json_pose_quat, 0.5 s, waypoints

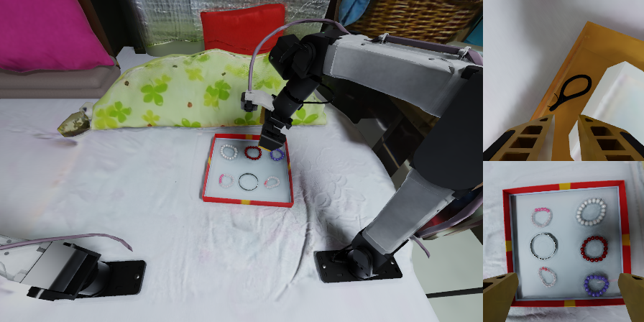R 307 -89 171, 6 42 -91, 99 -16 -1, 93. L 168 859 74, 27 40 -88, 83 -55 0, 19. Camera -86 4 542, 62 -6 -78, -6 -100 4
{"right": {"position": [0.307, -0.089, 0.171], "rotation": [0.144, -0.743, -0.633, -0.160], "gripper": 0.093}, "left": {"position": [0.168, 0.859, 0.074], "rotation": [0.116, -0.853, -0.458, -0.220], "gripper": 0.019}}

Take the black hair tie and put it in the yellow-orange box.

{"right": {"position": [0.307, -0.089, 0.172], "rotation": [0.148, -0.744, -0.631, -0.161], "gripper": 0.094}, "left": {"position": [0.168, 0.859, 0.168], "rotation": [0.183, -0.821, -0.436, -0.319], "gripper": 0.070}}
